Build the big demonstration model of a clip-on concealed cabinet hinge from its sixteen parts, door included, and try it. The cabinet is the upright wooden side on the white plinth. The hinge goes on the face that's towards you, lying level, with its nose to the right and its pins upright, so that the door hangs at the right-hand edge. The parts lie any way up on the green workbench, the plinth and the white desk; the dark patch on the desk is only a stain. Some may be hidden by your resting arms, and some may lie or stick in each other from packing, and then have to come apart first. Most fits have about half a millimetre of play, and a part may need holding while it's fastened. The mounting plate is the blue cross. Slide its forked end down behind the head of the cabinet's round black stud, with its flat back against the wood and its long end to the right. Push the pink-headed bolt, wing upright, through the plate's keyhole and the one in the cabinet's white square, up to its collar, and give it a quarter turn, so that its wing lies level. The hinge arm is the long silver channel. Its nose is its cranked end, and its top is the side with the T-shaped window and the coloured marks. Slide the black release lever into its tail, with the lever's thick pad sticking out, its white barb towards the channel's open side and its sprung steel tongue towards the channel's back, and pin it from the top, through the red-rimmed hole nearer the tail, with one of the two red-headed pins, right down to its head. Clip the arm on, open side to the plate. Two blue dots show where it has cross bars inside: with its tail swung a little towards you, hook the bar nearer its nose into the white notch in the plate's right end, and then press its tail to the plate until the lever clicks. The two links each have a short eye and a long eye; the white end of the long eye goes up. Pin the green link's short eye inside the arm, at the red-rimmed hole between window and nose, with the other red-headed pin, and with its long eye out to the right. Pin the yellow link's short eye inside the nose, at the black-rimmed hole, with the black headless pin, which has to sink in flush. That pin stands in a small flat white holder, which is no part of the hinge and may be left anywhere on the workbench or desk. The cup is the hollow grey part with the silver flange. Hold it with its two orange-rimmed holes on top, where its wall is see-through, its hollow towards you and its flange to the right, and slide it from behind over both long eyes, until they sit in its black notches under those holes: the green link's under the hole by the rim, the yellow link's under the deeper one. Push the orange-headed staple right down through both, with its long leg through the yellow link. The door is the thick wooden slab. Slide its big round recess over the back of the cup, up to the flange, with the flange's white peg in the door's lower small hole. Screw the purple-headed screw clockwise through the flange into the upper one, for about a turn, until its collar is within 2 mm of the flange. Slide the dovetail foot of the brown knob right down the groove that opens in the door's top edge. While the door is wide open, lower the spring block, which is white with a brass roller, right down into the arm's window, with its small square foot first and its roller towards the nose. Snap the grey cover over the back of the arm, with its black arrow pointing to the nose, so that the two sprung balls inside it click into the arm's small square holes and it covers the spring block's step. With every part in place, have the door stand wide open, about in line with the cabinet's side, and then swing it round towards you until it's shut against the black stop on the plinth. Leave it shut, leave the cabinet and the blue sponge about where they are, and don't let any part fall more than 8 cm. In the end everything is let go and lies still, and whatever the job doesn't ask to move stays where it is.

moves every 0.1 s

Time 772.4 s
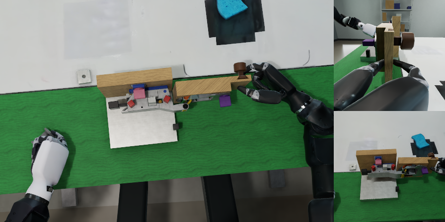C583 R545782303401500489489499599013e594774222 L424797268447571547569504573050e388762176

L500485510489492491490
L499486511490492490490
L499486512490492489490
L498488511490491489490
